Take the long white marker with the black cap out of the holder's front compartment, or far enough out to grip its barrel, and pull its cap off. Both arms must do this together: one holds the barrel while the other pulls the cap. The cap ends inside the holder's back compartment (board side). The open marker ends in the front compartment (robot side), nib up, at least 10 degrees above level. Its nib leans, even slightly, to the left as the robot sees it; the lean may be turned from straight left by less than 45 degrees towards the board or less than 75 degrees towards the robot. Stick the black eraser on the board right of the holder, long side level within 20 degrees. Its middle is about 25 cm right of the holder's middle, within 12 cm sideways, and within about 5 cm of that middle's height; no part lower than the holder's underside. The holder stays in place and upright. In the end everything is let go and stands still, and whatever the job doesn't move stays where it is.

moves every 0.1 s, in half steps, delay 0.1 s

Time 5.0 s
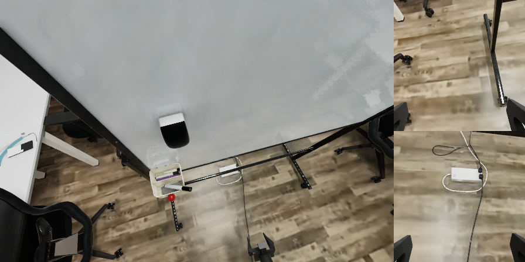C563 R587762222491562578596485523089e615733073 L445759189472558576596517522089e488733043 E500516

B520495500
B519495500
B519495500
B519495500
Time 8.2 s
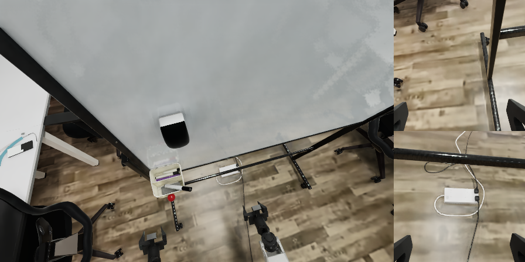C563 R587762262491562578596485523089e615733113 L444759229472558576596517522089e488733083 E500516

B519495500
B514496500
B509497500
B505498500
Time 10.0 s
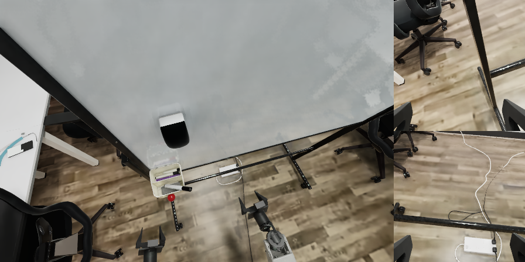C563 R570720271469539587593494535089e613733124 L449728233482540590595532505082e472729079 E500516

R452388511518490510500 L512424493511518515495
R452386511518490512500 L512424495511516515495
R452386511518490512500 L510424494511516515495
R449386508518490512500 L512424495511516513500
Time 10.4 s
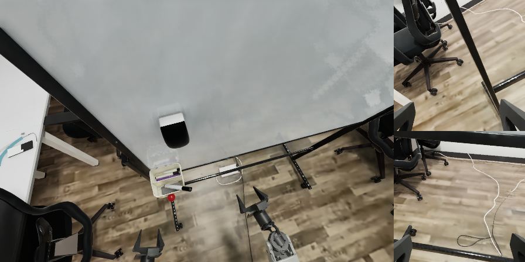C563 R562699273461526589591496541089e611732132 L452713232490531594591541496076e463726077 E500516

R443386505518490512500 L510422494511516513500
R445388505518492512500 L512422495511516515500
R445388505518494510500 L508420494513516515495
R443388505518494510500e467484554 L510418494513516515500
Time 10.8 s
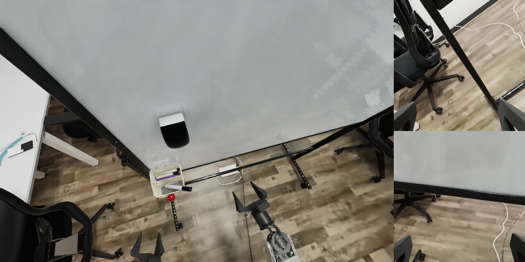C563 R552678275455513588589498546089e605730140 L455699231499524597586549489073e454722075 E500516

R442388503516496510500e465482553 L507418496513516515500
R446388502516498510500 L511418496513516513500
R445388499517500508500 L509418496511516513500
R439390498515502508500 L512418495511516515500
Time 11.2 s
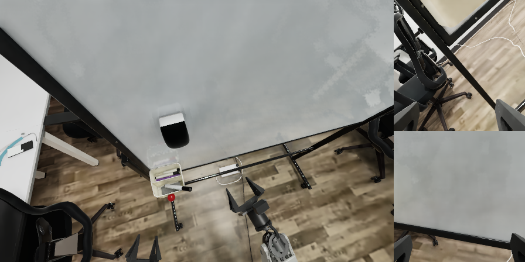C563 R541657275452500588588498548089e598727150 L457683230508516598579559484069e446718076 E500516

R437392495515502508500 L512416495513516515494
R437392495514504510500e452468554 L509416496513516513494
R437396495513506507500e456464555 L511420496511516513494
R435398495511504505500 L512418495513516515500
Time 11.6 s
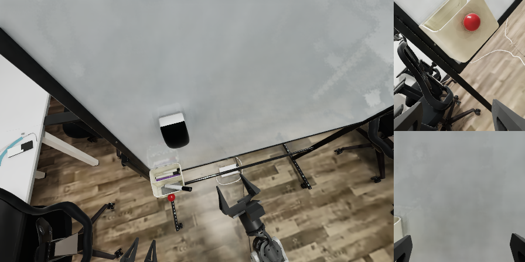C563 R529636274455489589589498545089e586722159 L460668229519509598571567480062e437713079 E500516

R437396495511508507500 L512416495513516515500
R434396493513510507500 L510418494513516513500
R425400486511508507500e452450554 L512416495513516513500
R427402487509508506500e463444561 L512416495513514513500
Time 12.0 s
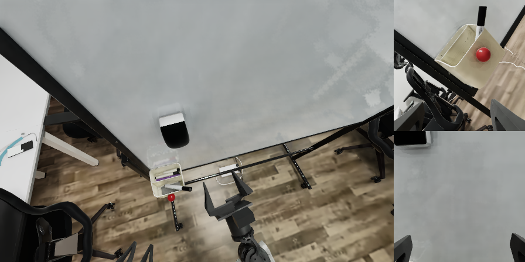C563 R517617273462480591592499538089e575713168 L462653228529503596562575478060e430707084 E500516

R442410492512508503500 L507448497508508508500
R461422499510510502500 L500478498
R461436493507508504500
R463460491e499468537
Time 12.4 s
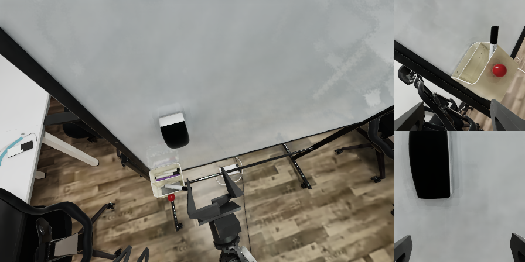C563 R507600272469473591595499532089e568704178 L462642227533499594557580481060e426704087 E500516

R469466493503502503500e517470543
R481468502504504499500
R496464507504508501500
R484472496e509474531
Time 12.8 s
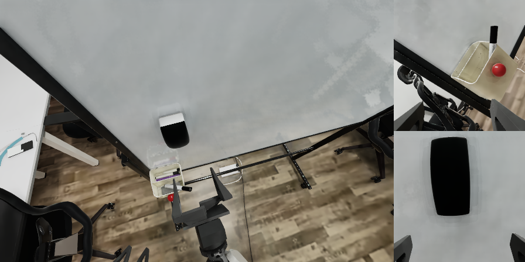C563 R501595271471472591595500530089e567699183 L462643227533500594557580480060e426704087 E500516

R482480496502502500500e519476533
R484478496
R501484506504504501500
R496486501e515482524
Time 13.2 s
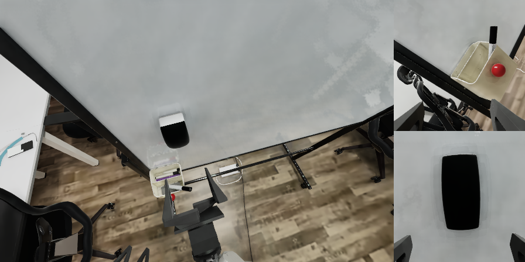C563 R497590269472470591596500529089e568694188 L462643227533500594557580480060e426704087 E500516

R492488500502504500500e518480527
R491488502
R500486502
R500494500
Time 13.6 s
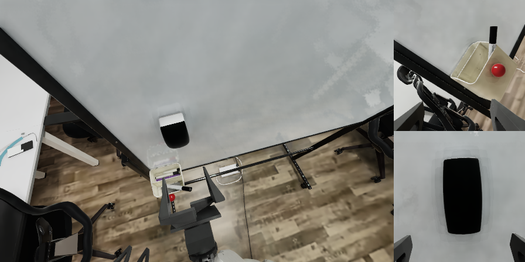C563 R496589270474469591596499527089e569692191 L462643227533500594557580480060e426704087 E500516

Re510496509
Re510496509
hold
hold
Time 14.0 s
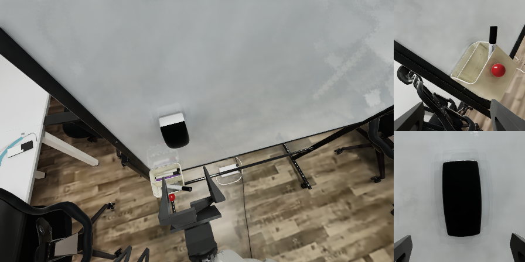C563 R496588270474469592596500527089e570691192 L462643227533500594557580480060e426704087 E500516

hold
hold
R494490527500500500495
R487482553500500498495
R484478560
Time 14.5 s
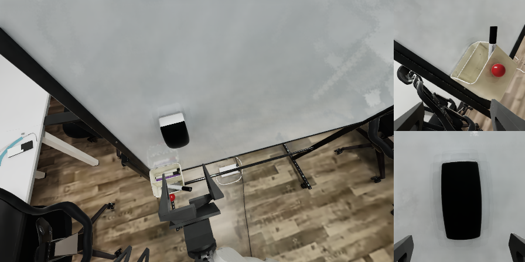C563 R495588273474469592596499527086e570689193 L462643227533500594557580480060e426704087 E500516

R494478542
R493482531500500500494e514466528
R489488528500498500494e516468528
R495488530
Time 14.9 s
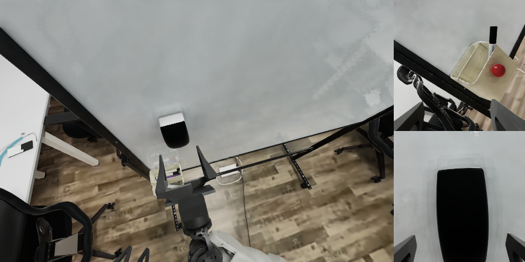C563 R492585281474469591596499528080e570683198 L462643227533500594557580480060e426704087 E500516

R500486525
R496492518
R494494515
R495494513e509482514
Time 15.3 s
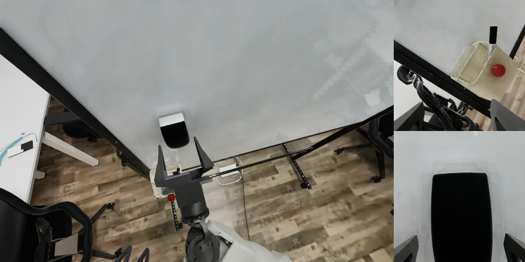C563 R491583286474469591596499527078e571679200 L462643227533500594557580480060e426704087 E500516

R497494514e511482515
R499490512
R500494510
R499498506500500500460
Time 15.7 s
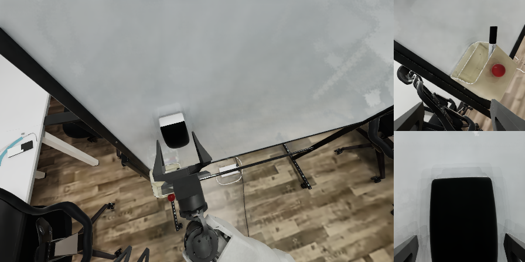C563 R490582289474469591596499527078e572676202 L462643227533500594557580480060e426704087 E500516

R500498500500500500460
R500500498500500500460
R499500498500500500460
R498500500500500500460
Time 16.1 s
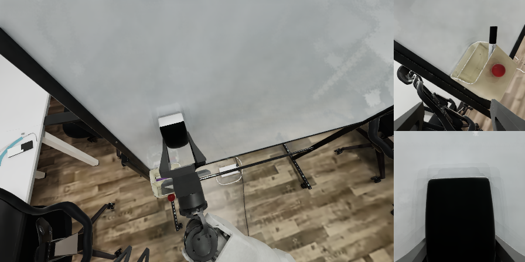C563 R490582289474469591596499527052e572676203 L462643227533500594557580480060e426704087 E500516

R500500500500500500460
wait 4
R509504471501500494490
R519508445503500488490
R517502453504500493490
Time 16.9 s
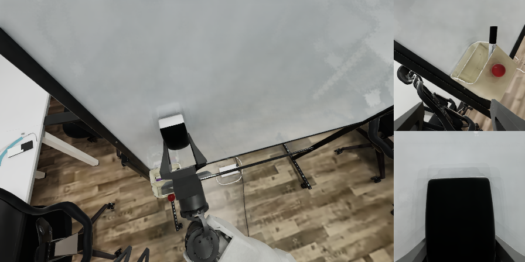C563 R492582286473469591596496527052e574677203 L462643227533500594557580480060e426704087 E500516

R523530481506500483490
R532560495507502471490
R536552503506502477490
R540552514506504477490
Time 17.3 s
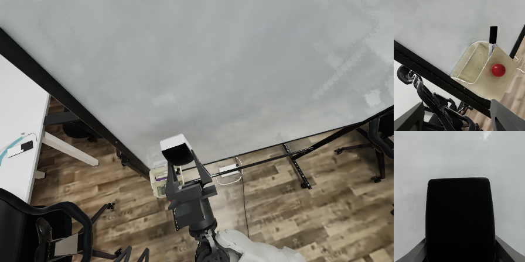C563 R495588280468469589594482528052e584680204 L462643227533500594557580480060e426704087 E500516

R536558515509502471490
R523542506507500477490
R538546515506504477490
R541554516509504471490
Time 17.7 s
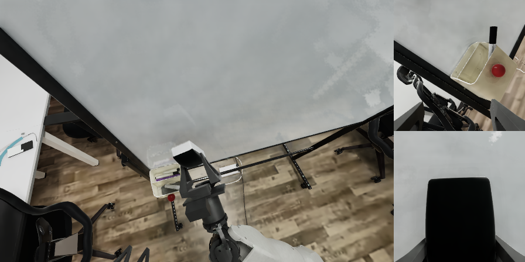C563 R501598282464471588590465526052e600683205 L462643227534500594557580480060e426704087 E500516

R525548506507500477490e581488507
R536548515507502477490e581484505
R538550515509502471490
R532534512507502477490
